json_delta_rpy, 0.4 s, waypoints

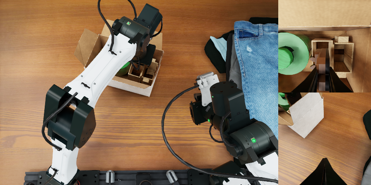R 241 -155 203, 64 21 -74, 32 -95 1, 0. L 399 14 146, 24 -8 -97, -30 -95 0, 16. Camera 29 35 866, 32 -3 -95, -1 -100 2

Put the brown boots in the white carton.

{"right": {"position": {"x": -0.1, "y": 0.1, "z": 0.0}}, "left": {"position": {"x": -0.4, "y": 1.7, "z": 1.1}, "rotation": {"roll": 0.4, "pitch": -0.3, "yaw": -0.5}, "grip": 0.12}}
